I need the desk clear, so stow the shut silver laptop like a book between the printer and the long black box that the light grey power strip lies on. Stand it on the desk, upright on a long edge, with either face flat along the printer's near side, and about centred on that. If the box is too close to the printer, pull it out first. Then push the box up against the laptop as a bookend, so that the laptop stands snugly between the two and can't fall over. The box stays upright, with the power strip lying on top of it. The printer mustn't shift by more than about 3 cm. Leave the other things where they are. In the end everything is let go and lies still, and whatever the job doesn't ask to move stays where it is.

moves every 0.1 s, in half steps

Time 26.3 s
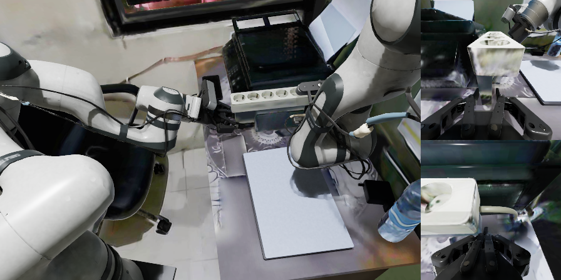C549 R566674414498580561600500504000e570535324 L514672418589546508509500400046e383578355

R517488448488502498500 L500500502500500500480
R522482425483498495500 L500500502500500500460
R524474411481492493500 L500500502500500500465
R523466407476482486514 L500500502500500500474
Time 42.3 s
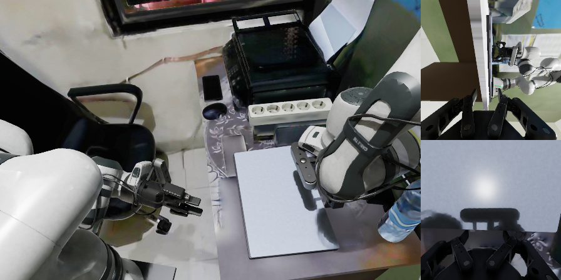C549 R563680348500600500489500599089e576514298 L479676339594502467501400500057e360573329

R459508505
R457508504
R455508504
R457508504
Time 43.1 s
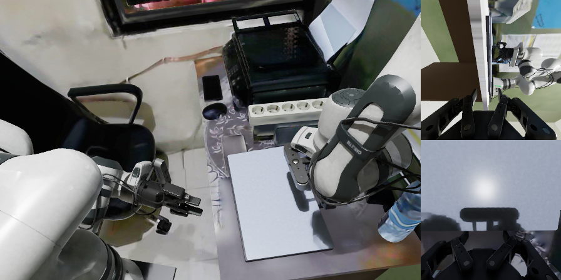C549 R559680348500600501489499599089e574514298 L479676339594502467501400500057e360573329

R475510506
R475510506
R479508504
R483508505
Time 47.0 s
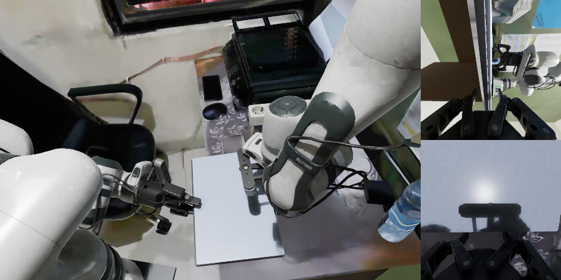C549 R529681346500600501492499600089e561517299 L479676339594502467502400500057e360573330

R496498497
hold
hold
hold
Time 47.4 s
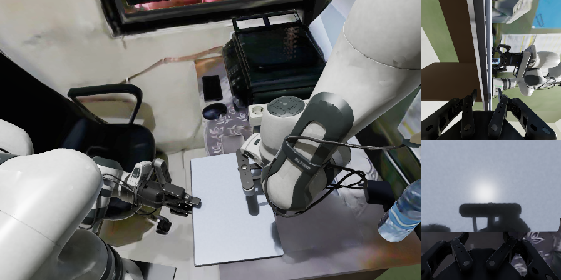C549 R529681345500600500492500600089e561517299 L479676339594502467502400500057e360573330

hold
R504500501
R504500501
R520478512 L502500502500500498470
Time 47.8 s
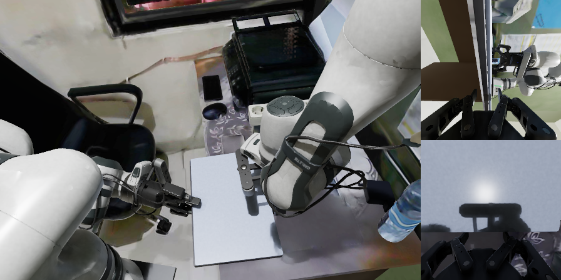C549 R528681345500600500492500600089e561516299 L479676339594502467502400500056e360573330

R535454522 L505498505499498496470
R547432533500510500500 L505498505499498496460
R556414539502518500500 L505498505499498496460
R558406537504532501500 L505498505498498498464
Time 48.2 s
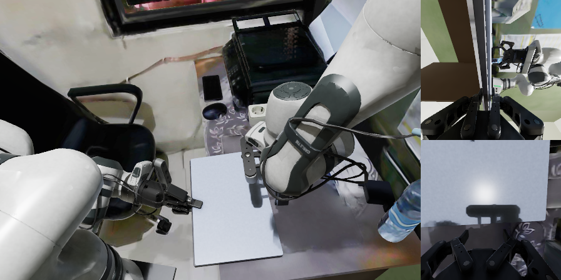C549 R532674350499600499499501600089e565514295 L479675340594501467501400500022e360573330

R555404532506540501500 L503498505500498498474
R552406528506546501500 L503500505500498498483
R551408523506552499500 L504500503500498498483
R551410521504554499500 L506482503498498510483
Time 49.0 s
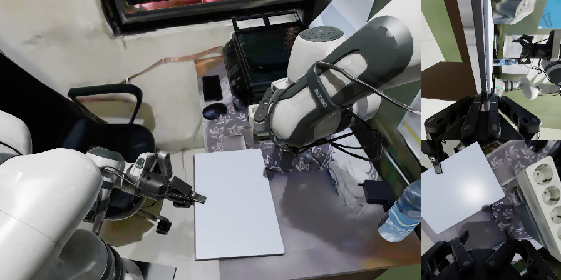C549 R540652360498600504544497590089e572506277 L481673342594509466510400500017e361567329

R558402518506556503500 L507412485494498546490
R563394509506556503500 L508414477494498546490
R567388502508554503500 L511418472492498545490
R567388492508550503492 L510428467493498541490
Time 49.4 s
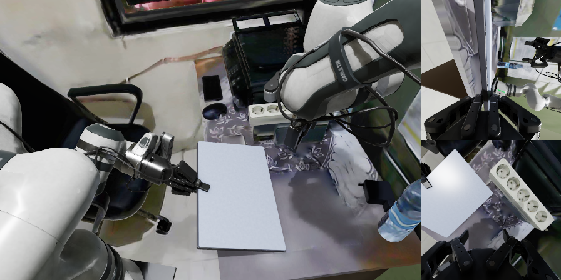C549 R547636363499600507568496573088e575505264 L485661345590530467532405501017e369545324

R566392485507544505492 L510438467493498539490
R560404480507538505494 L506452467492498533490
R559408476507534505494 L506460469492498531490
R560412470507532505494 L505464470493498529490
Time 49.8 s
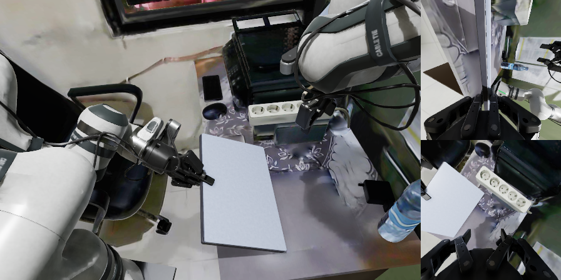C549 R552624363498600510579495561080e577505252 L487654344584542466545411502017e378531320

R561412466507532505495 L509466473493498529490
R552434471506526503500 L504478476494498521490
R550434470505524505494 L504480478494498521490
R552434469505526505494 L507480481494498521490
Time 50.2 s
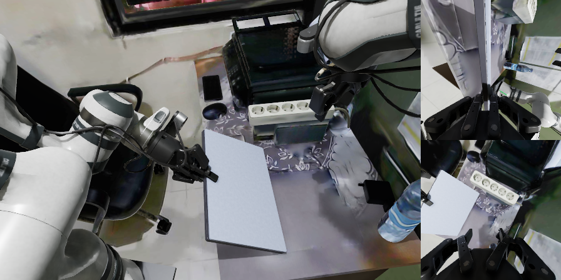C549 R559611360499599513587495550071e578508239 L490649343578552466556417503017e386522314

R557424468507528505495 L511476482494496523490
R550438472505524505500 L509482483494496519490
R550430472507524505495 L511484486494496521490e554460461
R552426473507526505495 L512484488494496521490e553464463
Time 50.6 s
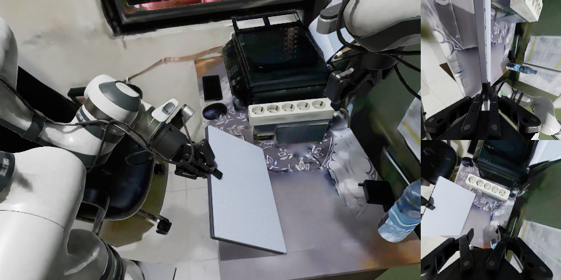C549 R564601357499599516592495540065e578511229 L493645343573559465564423503017e392516309

R556418473507528507495 L516480489494496523490
R549432478505524505500 L512486490493496519490
R551430479505524505494 L514486490493496519490
R551428477505526505494 L516486493492496521490
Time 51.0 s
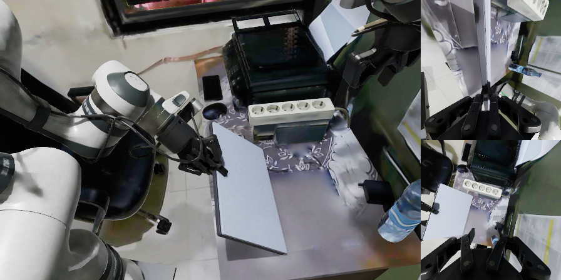C549 R569591354499598519595495529060e577514222 L496642343567566465571430504017e397513305

R557420476505528505494 L519482493494496523490
R551434479505524505500 L515486495494498519490
R553430479505524505494 L515486497494498521490
R555428477505526505494 L517486497494498521490
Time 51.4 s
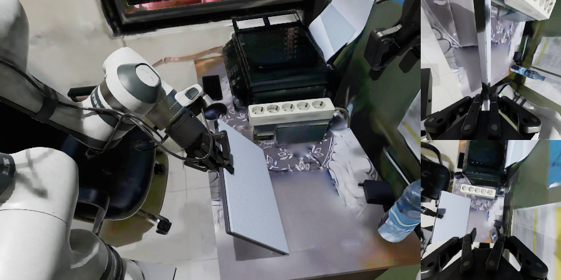C549 R574580351499598521598497519053e576517217 L500639343561571465577437506017e401511302

R561420476505528505500 L520482500493498525490
R554434481503524505500 L514486499494498521490e542484483
R556432480506524503494 L516488501494498521490
R559430478504526503494 L518488501494498523490
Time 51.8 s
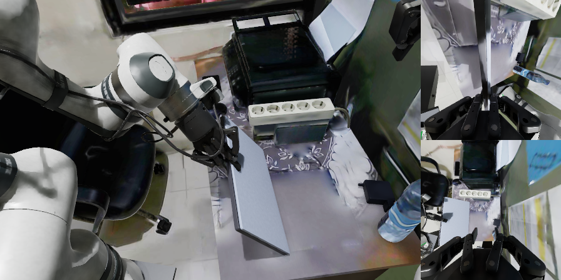C549 R578569349499597524600499508047e574519214 L504637343554577464583445506017e406509301

R565422475506528503495 L522486502493498525490
R558436480504524503500 L516490501494498521490
R549458486502516500500 L524488502493498527490
R538482491500510500500 L532484504492498531490
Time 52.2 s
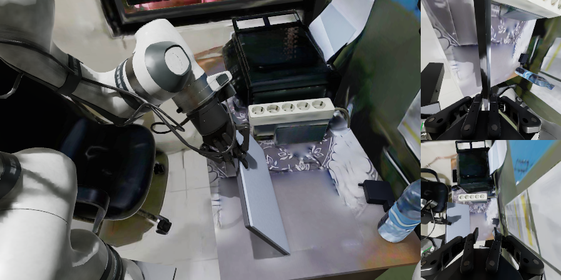C549 R582561347500596526600500499044e572521212 L508635343547581464588452507017e411507300

R532498493498508500500 L542484505493498537490
R531502495498506500500 L550484507493498541490
R531502495498506498500 L555486510494498544490
R531502495 L559488513494500544490
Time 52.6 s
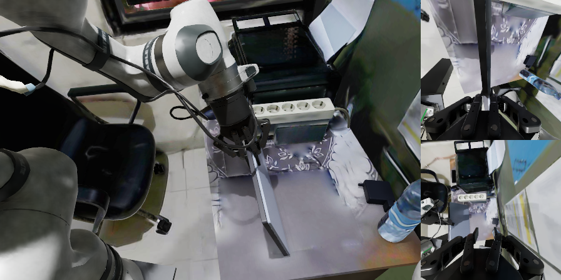C549 R583560347500596526600500498044e572521212 L514632343532587462594468508017e422506300

R525502496 L552466513495500540490
R516502499 L544442514494498533490
R508502499 L538422515495498528490
R502502500 L539398519496492524490
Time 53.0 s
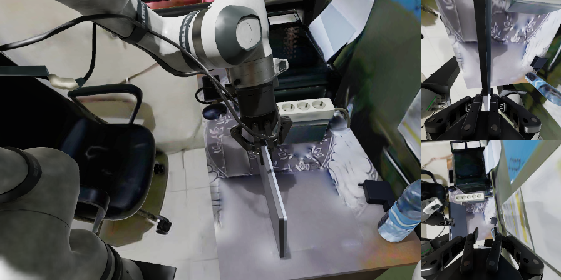C549 R586560346501597526600500496044e573521212 L521629342514590460599488508017e435506301

L544382524496486520490
L540388524497484516490
L531390522499478508490
L519394520499470504490
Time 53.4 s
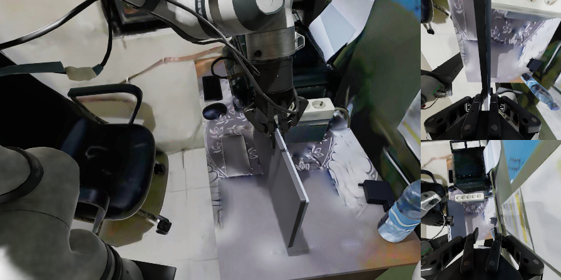C549 R586560346501597526600500496044e573521212 L526616344508591460599498515017e436506300

L509396518500464502490
L502392513498460498490
L498392510499458496490
L496392509499458494490
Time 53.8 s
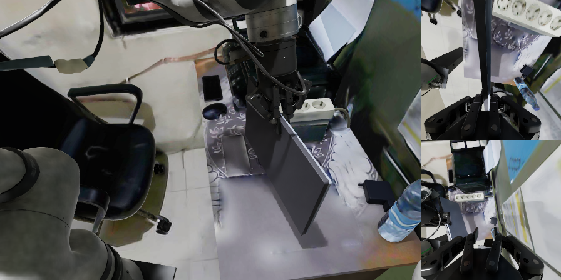C549 R586560346501597526600500496044e573521212 L528608347513592462594500533017e432506300

L494396509499458494490
L492402509499458494490e426498472
L494410509499458494490e430500471
L494416509499458492490
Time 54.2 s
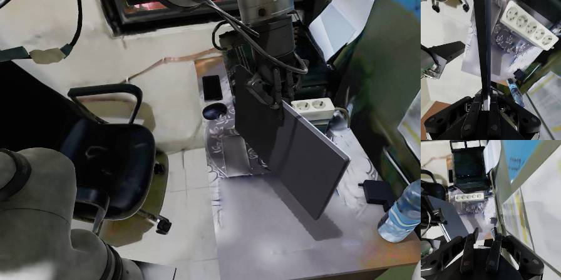C549 R586560346501597526600500496044e573521212 L528599348520592465586501551017e425505298

L494420509499458492490
L496422511501456492490
L499426514504456491490
L501428516504456491490
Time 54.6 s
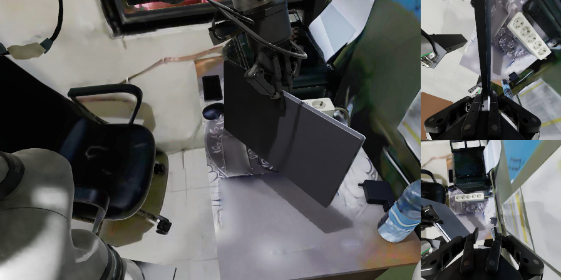C549 R586560346501597526600500496044e573521212 L528593349525592469575502566017e420505295

L501430518504456491490
L501432518504456491490
L501442516506466491490
L501444516506468491490
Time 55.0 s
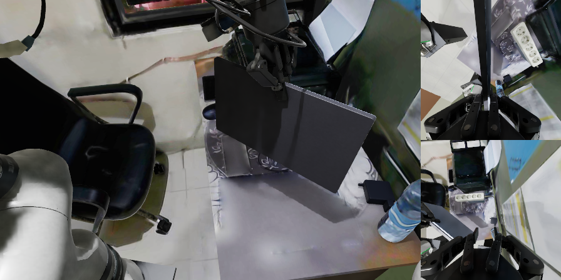C549 R586560346501597526600500496044e573521212 L528589350530592473564502577017e416506293

L501446516506470491490
L503446517506470491490
L503446519506468491490
L502444521506468489490
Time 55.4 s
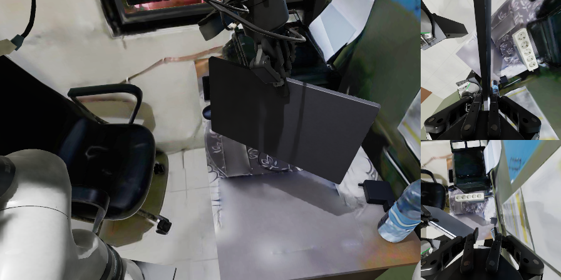C549 R586560346501597526600500496044e573521212 L529586351532592478552502585017e414506291

L502446521508468489490
L501450518508476489490
L499454516508484489490
L500458512506490491490
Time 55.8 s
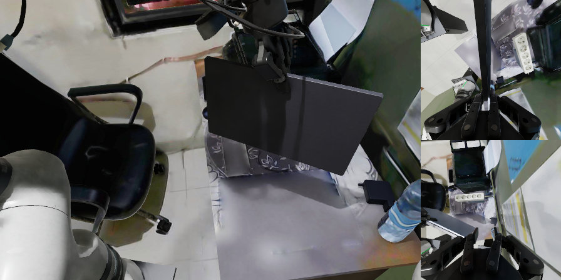C549 R586560346501597526600500496044e573521212 L529584352534592481545502589017e412506290

L501460514506492491490
L501460514506492491490
L501460514506492491490
L502464513506494491490
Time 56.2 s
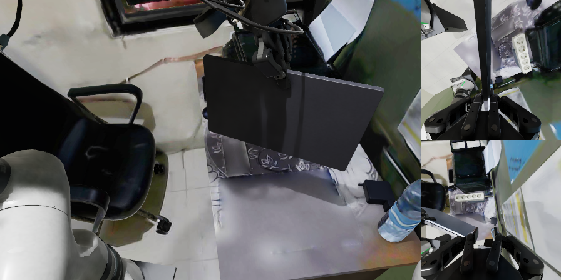C549 R586560346501597526600500496044e573521212 L529582353536592483543500590017e411506289

L501472508505496493490
L501484504
hold
L502506500
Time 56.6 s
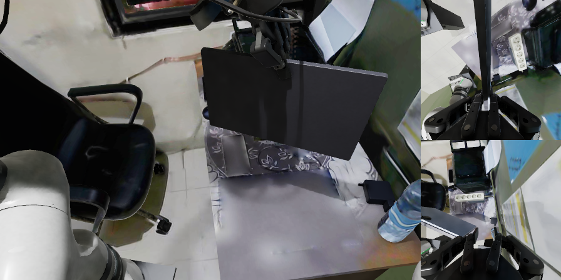C549 R586560346501597526600500496044e573521212 L528578354539591485541497591017e409507288

L502512500
L504510501
L504506503
L504500503
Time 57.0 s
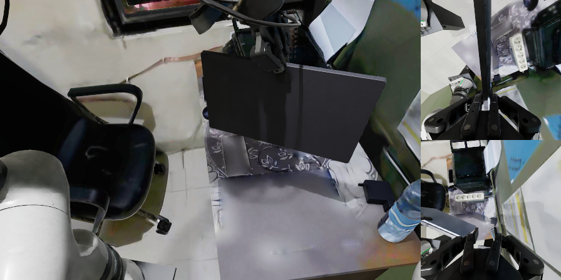C549 R586560346501597526600500496044e573521212 L528580353539591485541497591017e409507288

L505498505
L504498503
L513490531500486500490
L522482559500468500490
L520482558500470502490
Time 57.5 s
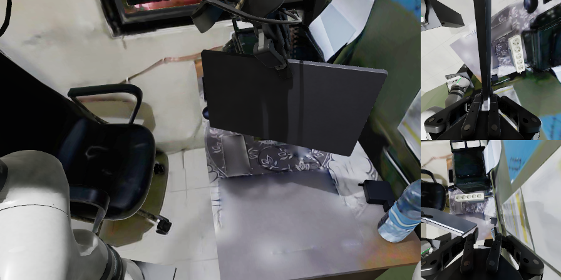C549 R586560346501597526600500496044e573521212 L530579357541591488534497594017e410507288

L523478573500464502490
L526476582500458502490
L521482567500466502490
L525480574500464502490
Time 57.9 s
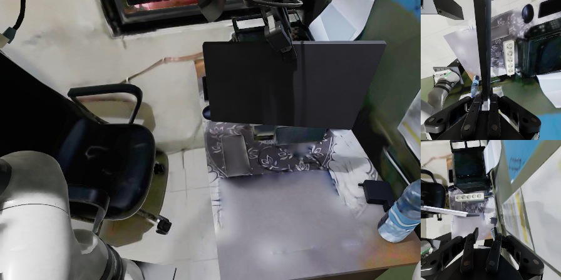C549 R586560346501597526600500496044e573521212 L532576366542590495517497599017e415506289

L526480580500460502490
L522482569500468502490
R488524512 L526484572500474502490
R475548524500498502500 L527488574500478502490
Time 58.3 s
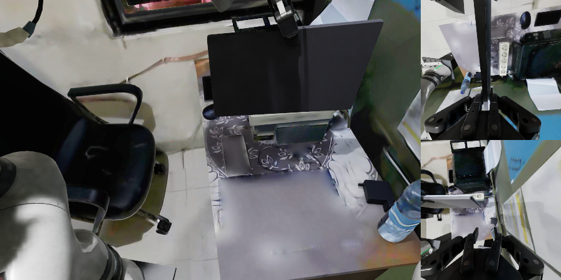C549 R586561346501597526600500496044e573521212 L535574374543590501503498600017e419505290

R463572534 L532490581500478502490
R466568532 L528492570502482502490
R461572534496498501500 L535494575500488502490
R459572537 L538494582500490502490
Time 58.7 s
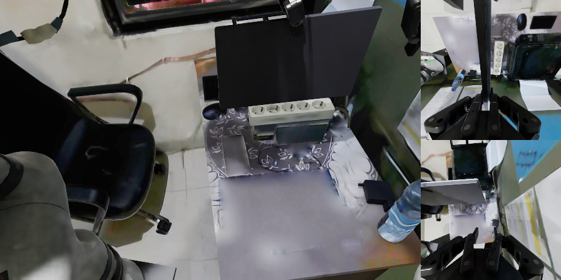C549 R582571351502597526600499497044e575519214 L539573384542591506493497600017e427505294

R454578541498498502500 L542494593500492502490
R461566536 L538496580498494500490
R459568535497498504500 L542496581
R459570535 L544498583
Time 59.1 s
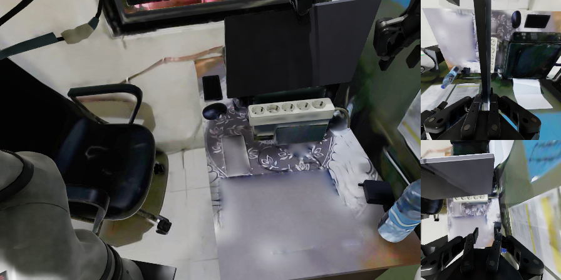C549 R577581356502597525600498499044e575516219 L545573395541591508489496599017e437506300

R454578541497498504500 L547496590
R461566534 L539496578
R459570533495498503500 L538500580
R459572537495498505500 L538502580
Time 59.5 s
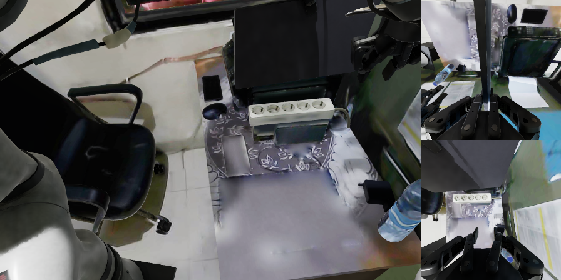C549 R573590360502597525600498500044e575513224 L550573404541591509488496599017e446508305

R454580541495498505500 L542504583496506501490
R461568534495500505500 L534504571
R461572536 L529512562
R461574538497500504500 L523522553
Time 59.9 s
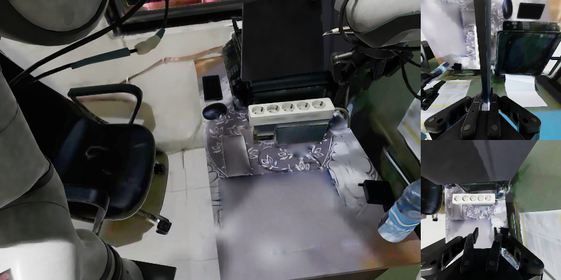C549 R567601366501597524600498502044e575509233 L556574414541591508489496599017e455513312

R456582541 L520528546
R462570532495500503500 L512524537
R461574534495500505500 L505532527e515518527
R463576538495500505500 L500540520e506512521
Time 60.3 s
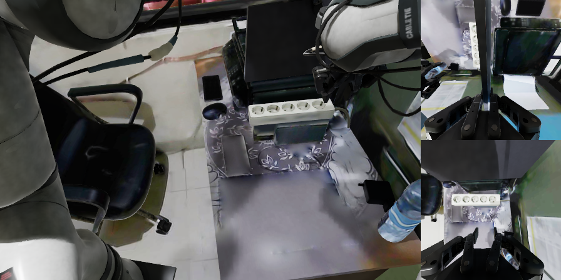C549 R562611370501597523600498503044e575507243 L558579418540591507489497599017e460516316

R460582542 L498548514
R467568535495500503500 L496540513
R467574535497500504500 L494546511
R471576539500500502500 L493552507
